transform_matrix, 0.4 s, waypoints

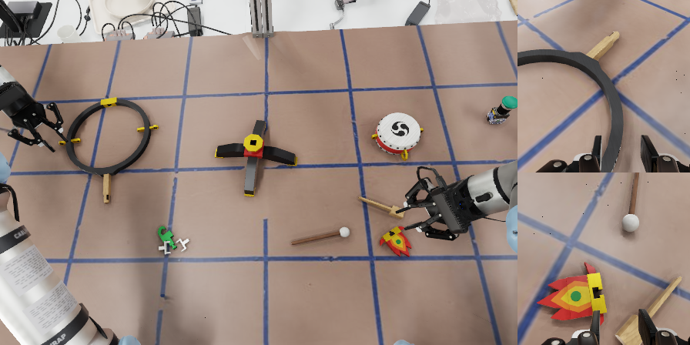R 394 -324 50, -3 53 -85, 90 38 20, 38. L 617 560 49, -50 -48 -72, -69 72 0, 38. Camera 188 -38 806, 40 6 -92, 0 -100 -7
right matrix: -0.426 0.904 -0.030 0.394 0.762 0.377 0.527 -0.324 0.488 0.202 -0.850 0.050; gripper: 0.038
left matrix: -0.519 -0.693 -0.500 0.617 -0.501 0.721 -0.479 0.560 0.692 0.001 -0.721 0.049; gripper: 0.038

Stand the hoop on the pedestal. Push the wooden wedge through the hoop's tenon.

right matrix: 0.002 0.990 0.142 0.398 0.780 -0.090 0.619 -0.351 0.625 0.110 -0.772 0.049
left matrix: -0.520 -0.693 -0.500 0.618 -0.501 0.721 -0.479 0.560 0.692 0.002 -0.722 0.049; gripper: 0.039
